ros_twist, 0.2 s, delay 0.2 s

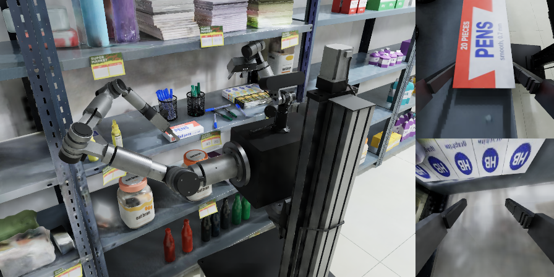R 726 -219 99, 72 -6 -69, 8 100 0, 64. L 432 263 16, 5 -61 -79, -100 -9 0, 82. Base. Camera -656 661 638, 77 -40 -49, -46 -89 0

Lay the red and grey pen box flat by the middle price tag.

right_twist: {linear: {x: 0.000, y: 0.000, z: 0.000}, angular: {x: 0.00, y: 0.00, z: 0.00}}
right_gripper: {position: 0.064}
left_twist: {linear: {x: 0.000, y: 0.012, z: 0.062}, angular: {x: -0.02, y: 0.03, z: 0.01}}
left_gripper: {position: 0.092}
cmd_vel: {linear: {x: 0.000, y: 0.000}, angular: {z: 0.00}}
